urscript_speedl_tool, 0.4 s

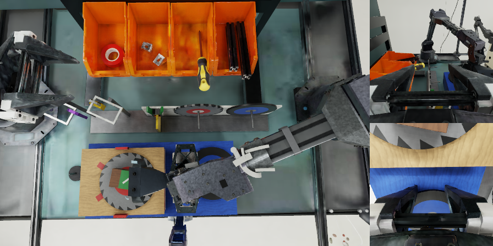R 12 581 -43, 0 100 0, -1 0 100, 50. L -194 352 135, 100 -4 -2, -2 -3 -100, 61. Camera 682, 2 99 16, 100 -2 0

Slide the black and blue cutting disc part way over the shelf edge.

speedl(in_tool([-0.054, -0.001, 0.000, 0.00, 0.00, 0.00]), a=5) # right
rq_move(44) # right
speedl(in_tool([0.000, 0.000, 0.000, 0.00, 0.00, 0.00]), a=5) # left
rq_move(0) # left
